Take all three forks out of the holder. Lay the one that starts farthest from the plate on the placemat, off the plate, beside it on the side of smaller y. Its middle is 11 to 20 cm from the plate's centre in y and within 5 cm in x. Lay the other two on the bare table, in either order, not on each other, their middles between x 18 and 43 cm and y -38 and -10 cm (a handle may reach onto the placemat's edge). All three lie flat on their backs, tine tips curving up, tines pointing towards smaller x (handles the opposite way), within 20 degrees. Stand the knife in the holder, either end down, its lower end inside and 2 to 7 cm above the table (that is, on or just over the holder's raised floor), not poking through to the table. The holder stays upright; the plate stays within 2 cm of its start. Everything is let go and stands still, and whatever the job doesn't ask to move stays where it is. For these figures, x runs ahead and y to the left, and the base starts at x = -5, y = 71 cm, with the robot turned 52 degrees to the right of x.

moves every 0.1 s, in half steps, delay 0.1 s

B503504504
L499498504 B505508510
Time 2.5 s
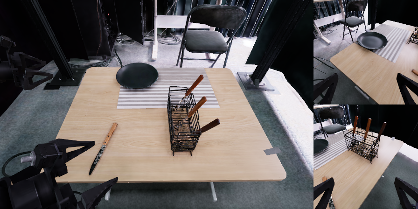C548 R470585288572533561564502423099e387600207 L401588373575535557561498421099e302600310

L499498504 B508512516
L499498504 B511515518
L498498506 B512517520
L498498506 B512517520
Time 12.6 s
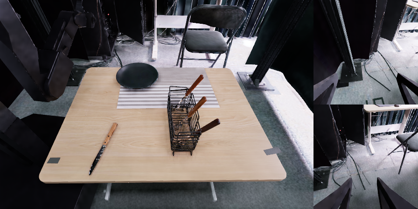C548 R414585477520536591597502478037e403600361 L296588495513535593599498487099e270600380

R566490446498526500500
R540496461498518500500
R542492463498518500500
R549492456498520502500
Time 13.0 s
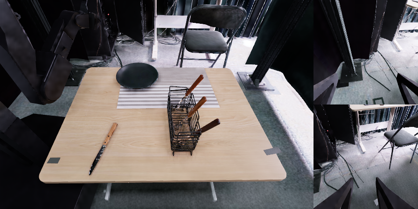C548 R424584470532537587593502465037e402600358 L296588495513535593599498487099e270600380

R566490444498526500500
R543494456498518498500
R542492461498516498500
R553492453496520500500
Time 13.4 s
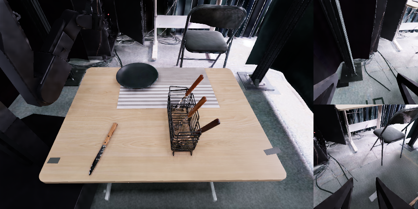C548 R433582463543539582588502453037e401600355 L296588495513535593599498487099e270600380

R568492443496526500500
R546492460498518498500
R544492460498518498500
R552492451498522498500
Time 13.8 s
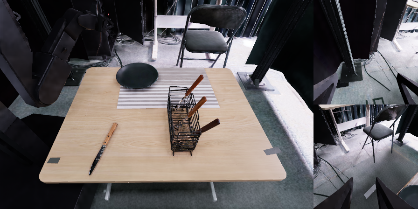C548 R443582455553542574581502441037e401599354 L296588495513535593599498487099e270600380

R566488444498526498500
R543492458496516498500
R546490460498516496500
R556488451498522498500
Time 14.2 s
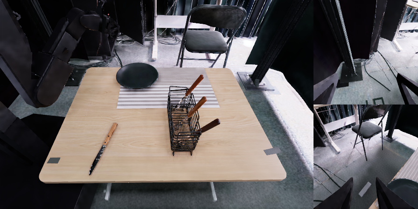C548 R452581448561543566573502432037e401599353 L296588495513535593599498487099e270600380

R567490441496526498500
R546488460498518496500
R544490460498518496500
R551492452496522498500
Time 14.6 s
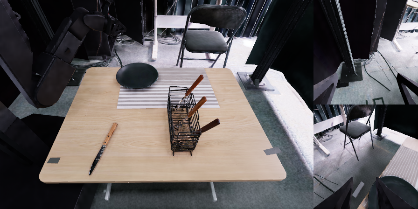C548 R461580440569545556563500422037e403599352 L296588495513535593599498487099e270600380

R565490442496526498500
R546492462498516498500
R543496458498518498500
R548502448496522500500
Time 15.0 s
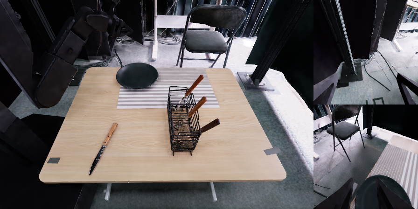C548 R470579431576546546552499415037e404598351 L296588495513535593599498487099e270600380

R561504436496526498500
R543504458496518498500
R541510455494518501500
R546510444494522501500
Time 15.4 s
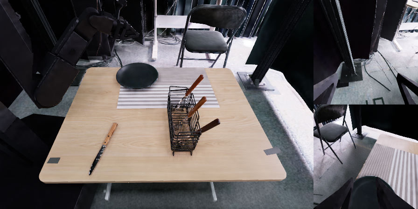C548 R477579423581546535541498409037e405598350 L296588495513535593599498487099e270600380

R558510430492528501500
R539510453494518501500
R539512453494518501500
R543512442494522501500
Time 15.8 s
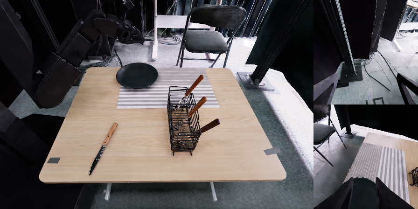C548 R485579414585547523528496404037e407597349 L296588495513535593599498487099e270600380

R554512429494526501500
R538510451494518501500
R538512449494518501500
R543512440494522503500
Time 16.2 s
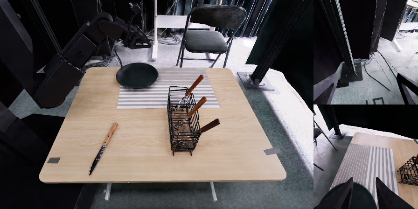C548 R492581404587548511516494401037e408597349 L296588495513535593599498487099e270600380

R554512427492526501500
R538508451494518501500
R536512451494518503500
R543510440496522500500
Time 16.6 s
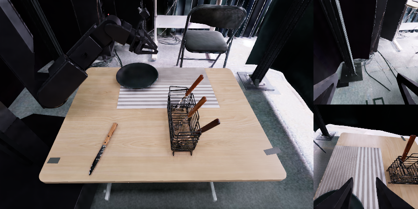C548 R499582394587549498503491400037e411596348 L296588495513535593599498487099e270600380

R554510429494526501500
R536508451494518501500
R537510453496518502500
R541510443496524502500
